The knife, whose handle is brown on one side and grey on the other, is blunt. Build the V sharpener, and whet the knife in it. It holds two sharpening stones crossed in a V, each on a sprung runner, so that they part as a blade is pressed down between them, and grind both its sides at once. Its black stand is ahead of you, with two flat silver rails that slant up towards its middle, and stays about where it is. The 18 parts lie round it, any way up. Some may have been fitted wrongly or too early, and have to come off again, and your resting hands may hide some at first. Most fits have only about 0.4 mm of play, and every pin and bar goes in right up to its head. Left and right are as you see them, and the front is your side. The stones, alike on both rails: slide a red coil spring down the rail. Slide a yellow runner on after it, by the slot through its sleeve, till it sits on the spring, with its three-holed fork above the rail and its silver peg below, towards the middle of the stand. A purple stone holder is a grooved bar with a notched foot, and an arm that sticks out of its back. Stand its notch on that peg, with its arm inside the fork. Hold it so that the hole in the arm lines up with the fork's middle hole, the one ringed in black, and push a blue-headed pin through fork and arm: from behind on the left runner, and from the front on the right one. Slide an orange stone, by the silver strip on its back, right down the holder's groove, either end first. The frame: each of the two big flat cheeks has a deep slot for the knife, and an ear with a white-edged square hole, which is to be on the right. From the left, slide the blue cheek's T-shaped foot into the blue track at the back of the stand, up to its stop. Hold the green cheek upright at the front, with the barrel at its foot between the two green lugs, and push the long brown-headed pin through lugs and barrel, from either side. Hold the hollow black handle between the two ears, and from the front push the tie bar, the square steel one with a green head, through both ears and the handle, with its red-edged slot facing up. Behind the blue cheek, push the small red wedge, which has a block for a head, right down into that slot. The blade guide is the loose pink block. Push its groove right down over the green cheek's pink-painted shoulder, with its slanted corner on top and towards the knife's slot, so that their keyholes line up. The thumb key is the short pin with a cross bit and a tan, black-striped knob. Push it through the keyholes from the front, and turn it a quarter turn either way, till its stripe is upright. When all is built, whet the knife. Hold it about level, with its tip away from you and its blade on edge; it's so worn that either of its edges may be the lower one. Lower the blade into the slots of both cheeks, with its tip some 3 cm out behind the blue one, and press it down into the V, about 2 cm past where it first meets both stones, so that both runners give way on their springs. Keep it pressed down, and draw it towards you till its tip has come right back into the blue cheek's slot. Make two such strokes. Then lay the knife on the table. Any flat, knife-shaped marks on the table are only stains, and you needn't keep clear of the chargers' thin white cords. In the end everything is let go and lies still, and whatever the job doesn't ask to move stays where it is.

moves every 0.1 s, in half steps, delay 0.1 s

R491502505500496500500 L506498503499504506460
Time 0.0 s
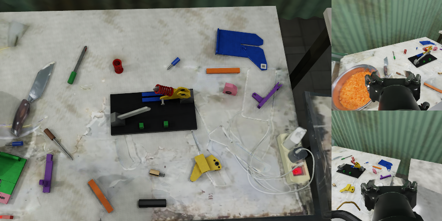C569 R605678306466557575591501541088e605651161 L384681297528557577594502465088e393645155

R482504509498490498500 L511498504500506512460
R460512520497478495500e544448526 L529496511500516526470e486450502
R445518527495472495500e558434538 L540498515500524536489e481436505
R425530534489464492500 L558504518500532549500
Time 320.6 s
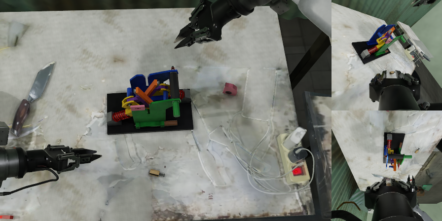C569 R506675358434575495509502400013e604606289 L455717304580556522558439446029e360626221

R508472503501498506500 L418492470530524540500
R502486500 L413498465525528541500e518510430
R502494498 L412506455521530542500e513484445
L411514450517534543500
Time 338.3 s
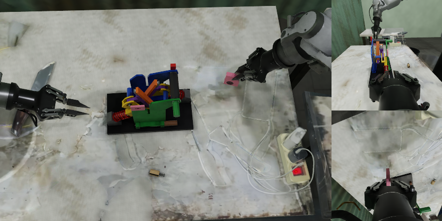C569 R547721359452587513473500404012e620621276 L450717335591542494494498400016e372629267

R404396465500486500490e493480505
R395400464502484500490
R387412460502484502490
R386420456500484502490
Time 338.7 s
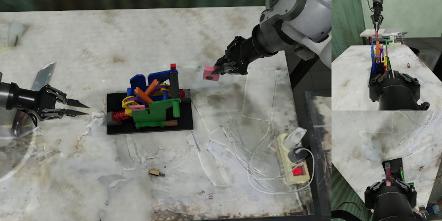C569 R528700353451587509482500402012e617615278 L450717335591542494494498400016e372629267

R382434454500482500490
R378442455502482500490
R372466454502482502490
R370484452500482502490e430464551
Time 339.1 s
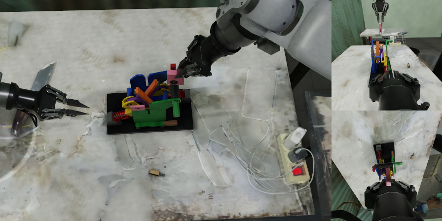C569 R504688344450587503493500400012e609610286 L450717335591542494494498400016e372629267

R400530459498486500490e436476544
R429562474502490500490
R466578486
R484574487e479512519
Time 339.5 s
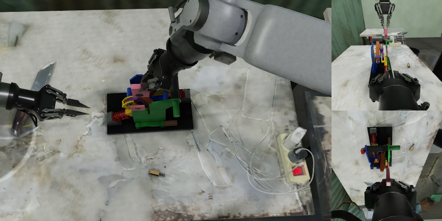C569 R485694337449586500501500400012e598607294 L450717335591542494494498400016e372629267

R496550497e482496509
R498532500
R497510504
R498504502
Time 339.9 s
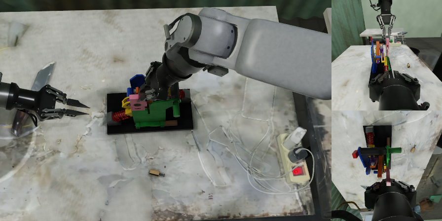C569 R484704336449586499502500400012e596609296 L450717335591542494494498400016e372629267

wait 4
R500504500
R500510500499500504490
R502508500
R506504501e496482497
